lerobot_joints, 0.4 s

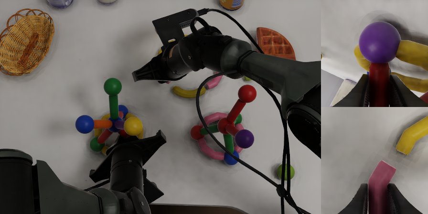R joints 38 125 -82 6 28 12, 370 16 49, 24 32 -92, 43 -88 -19, 16. L joints -78 114 -37 80 50 -5, 217 81 50, 74 7 -66, -41 84 -36, 17. Camera -2 4 805, 36 1 -93, 2 -100 -1
{"right_j1.pos": 37.8, "right_j2.pos": 125.1, "right_j3.pos": -81.7, "right_j4.pos": 6.4, "right_j5.pos": 28.4, "right_j6.pos": 11.6, "right_grip.pos": 16, "left_j1.pos": -78.3, "left_j2.pos": 114.3, "left_j3.pos": -37.5, "left_j4.pos": 80.2, "left_j5.pos": 49.5, "left_j6.pos": -5.4, "left_grip.pos": 17}

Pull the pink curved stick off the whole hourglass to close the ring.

{"right_j1.pos": 37.1, "right_j2.pos": 128.3, "right_j3.pos": -81.4, "right_j4.pos": 7.8, "right_j5.pos": 24.6, "right_j6.pos": 9.9, "right_grip.pos": 1, "left_j1.pos": -78.3, "left_j2.pos": 114.3, "left_j3.pos": -37.5, "left_j4.pos": 80.2, "left_j5.pos": 49.5, "left_j6.pos": -5.4, "left_grip.pos": 4}
